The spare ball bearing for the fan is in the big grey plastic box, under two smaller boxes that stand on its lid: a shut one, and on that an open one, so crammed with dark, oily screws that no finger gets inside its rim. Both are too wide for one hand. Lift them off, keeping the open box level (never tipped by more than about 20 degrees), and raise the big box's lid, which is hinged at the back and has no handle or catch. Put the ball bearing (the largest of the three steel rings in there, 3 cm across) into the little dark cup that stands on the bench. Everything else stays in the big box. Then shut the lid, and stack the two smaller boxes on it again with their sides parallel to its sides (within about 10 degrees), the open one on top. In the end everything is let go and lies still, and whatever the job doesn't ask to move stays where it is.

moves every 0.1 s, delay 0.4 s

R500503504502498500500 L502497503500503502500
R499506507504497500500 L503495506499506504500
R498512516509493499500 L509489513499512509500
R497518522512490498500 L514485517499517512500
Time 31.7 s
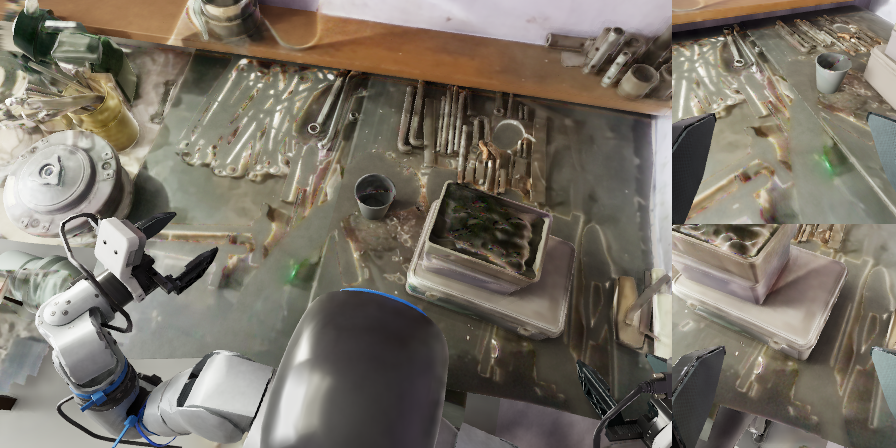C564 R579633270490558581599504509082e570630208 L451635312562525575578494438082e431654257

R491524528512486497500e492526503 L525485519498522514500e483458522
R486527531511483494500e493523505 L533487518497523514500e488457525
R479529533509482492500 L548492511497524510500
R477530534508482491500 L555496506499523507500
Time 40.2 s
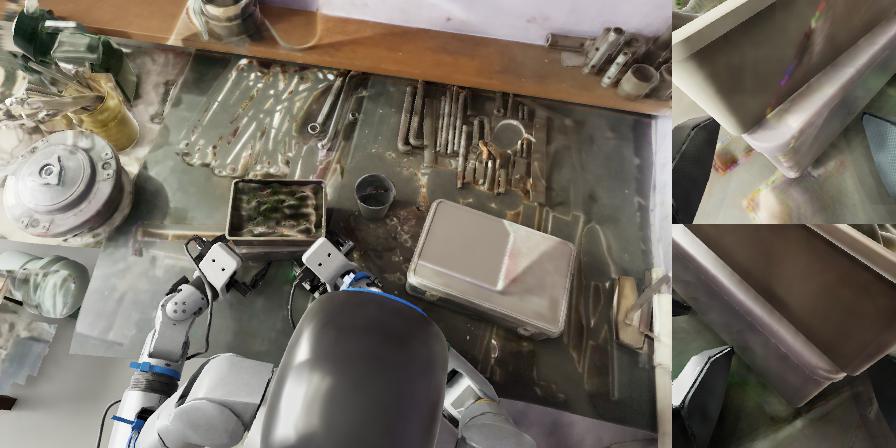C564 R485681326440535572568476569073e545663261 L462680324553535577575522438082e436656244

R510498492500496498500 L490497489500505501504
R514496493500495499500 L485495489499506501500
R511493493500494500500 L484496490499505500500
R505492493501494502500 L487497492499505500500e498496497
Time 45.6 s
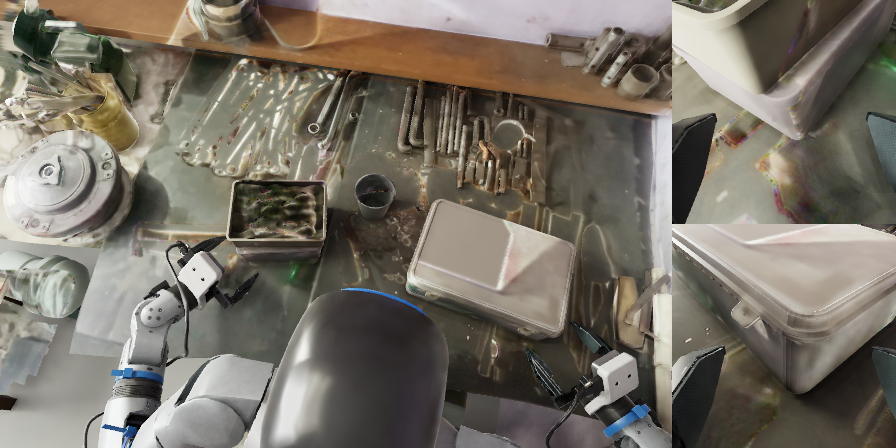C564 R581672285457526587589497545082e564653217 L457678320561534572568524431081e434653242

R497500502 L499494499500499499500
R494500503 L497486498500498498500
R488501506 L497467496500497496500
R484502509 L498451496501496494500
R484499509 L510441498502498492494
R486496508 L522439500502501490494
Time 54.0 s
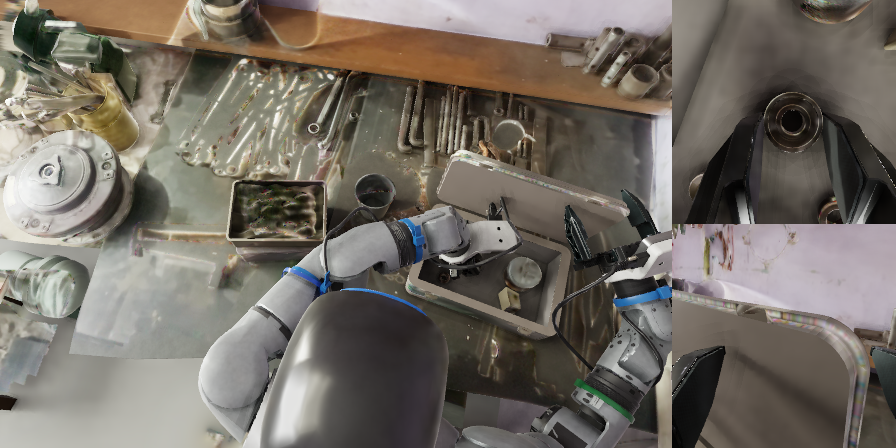C564 R589635325472480594596496528082e572652247 L559683317550587500501499400030e501631297

L497498500
L496493500
L493482499
L493472497
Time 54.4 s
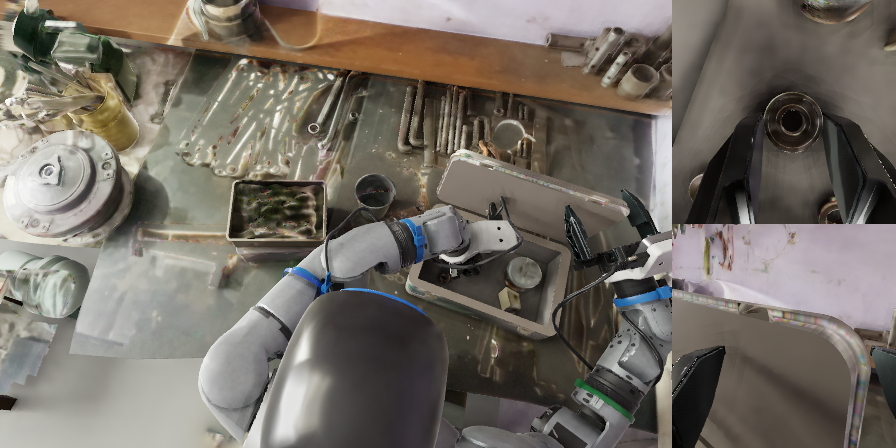C564 R589635325472480594596496528082e572652247 L559683317550587500501499400030e500631297

L488466496
L484465494
L475468494499502499490
L470471493499504499490
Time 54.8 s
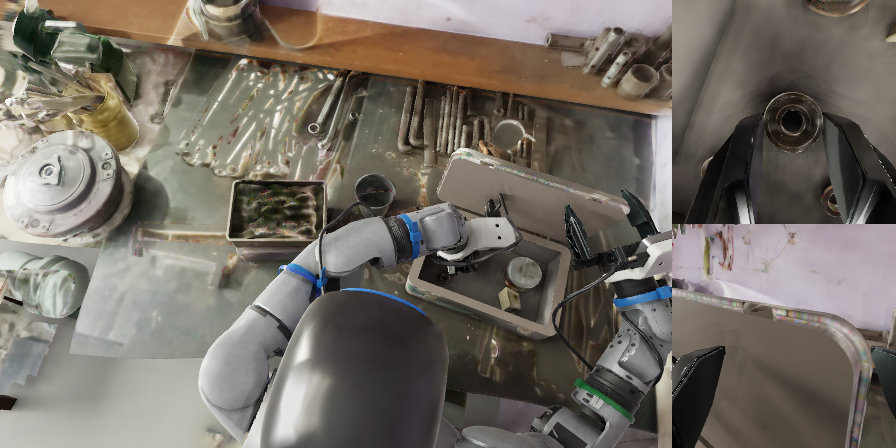C564 R589635325472480594596496528082e572652247 L556678319549587502502501400030e497629300

L461471496499504499490
L456470497499504499490
L450471505499502498490
L449474510499501497490
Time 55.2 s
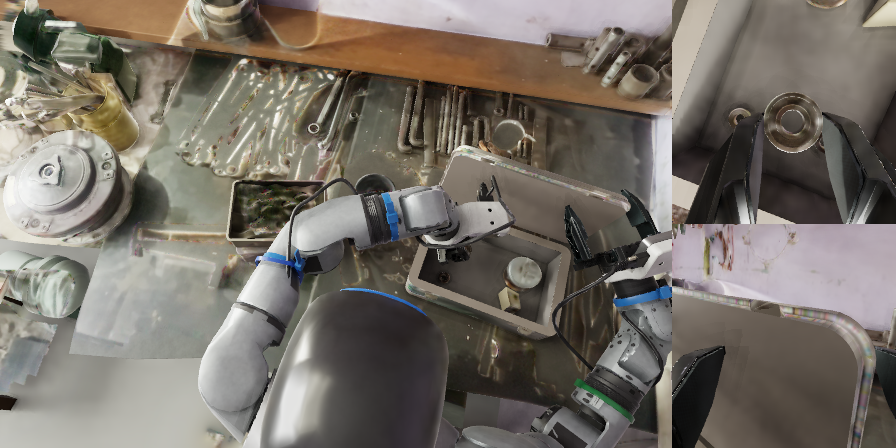C564 R589635325472480594596496528082e572652247 L546666320549587502502502400030e486624306

L452484522499498496490
L457493530499496496490
L468503540499494497490
L476510544499493498490
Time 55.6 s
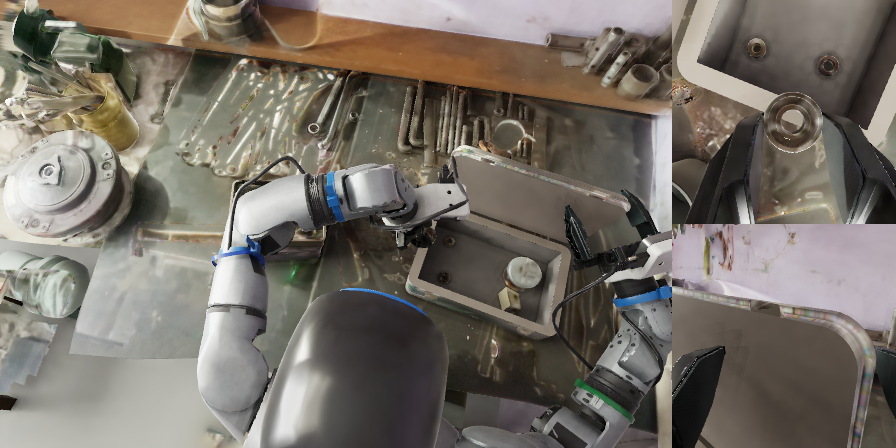C564 R589635325472480594596496528082e572652247 L529659323549587503503502400030e472620308

L487513543500493499490
L492513538500494499490
L497508527500495499490
L498505519500496499490
